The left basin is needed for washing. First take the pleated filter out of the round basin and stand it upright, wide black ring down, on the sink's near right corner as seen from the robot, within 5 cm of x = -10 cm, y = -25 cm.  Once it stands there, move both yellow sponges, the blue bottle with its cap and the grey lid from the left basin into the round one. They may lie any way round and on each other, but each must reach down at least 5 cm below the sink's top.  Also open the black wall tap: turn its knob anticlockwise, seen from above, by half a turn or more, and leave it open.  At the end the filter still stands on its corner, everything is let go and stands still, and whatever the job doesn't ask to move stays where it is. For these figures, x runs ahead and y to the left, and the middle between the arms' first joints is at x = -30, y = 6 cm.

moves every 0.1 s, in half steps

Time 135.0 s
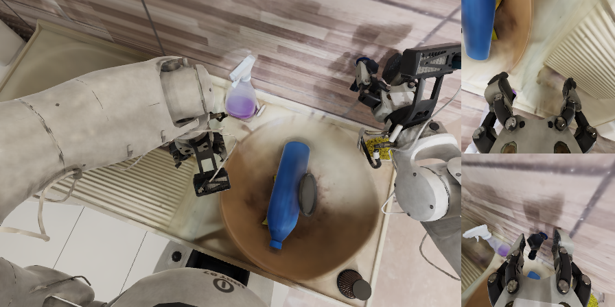C575 R566601326485518597599503514055e587554193 L484648288503598483403499477099e439539250

R493498497500534500500
R494496499501534498500
R492498500500534498500
R492500500500534500500e479498532
R492500500500534500500e480502538
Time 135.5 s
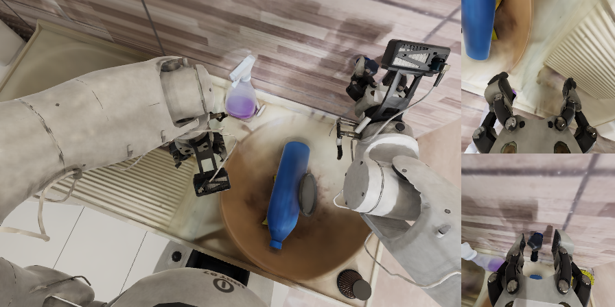C575 R568601325519517597598502480055e580551198 L484648288503598483403499477099e439539250

R492504500500534500500
R492500502500530500492
R493500504500524500492
R495498503502512500493e465490517
R495498503e474488504
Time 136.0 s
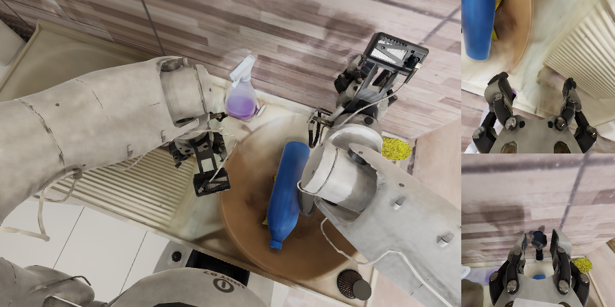C575 R567602325538518591592503461047e574551206 L484648288503598483403499477099e439539250

R504494501500502498484
R504496501500502500492
R504496501502500500484
R502496500502500500484
R504500499500500500485
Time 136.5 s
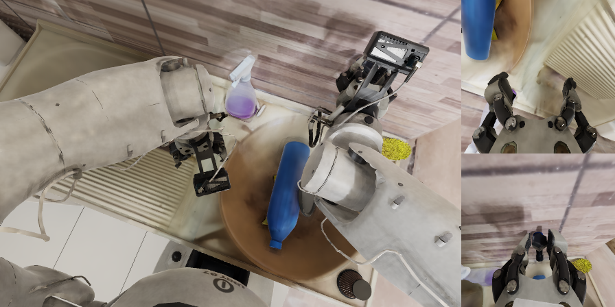C575 R567601326538517591592502461032e573550206 L484648288503598483403499477099e439539250

R504500499500502500486
R504500499500502500492
R504500499500502500492
R502500500500490500492
R502500500500478500490
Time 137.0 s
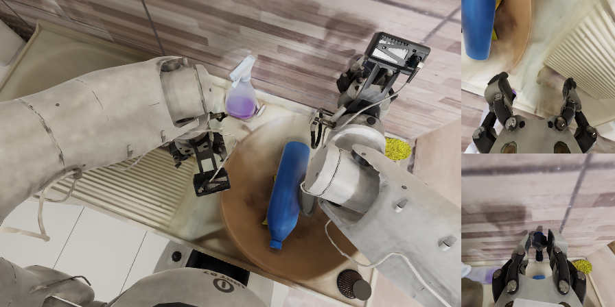C575 R566601326533517593594502466032e574550204 L484648288503598483403499477099e439539250

R500500500500470500490
R500500500500466500490e525498459
R500498500500464500490
R500498500500462500490
R502498500500464500490
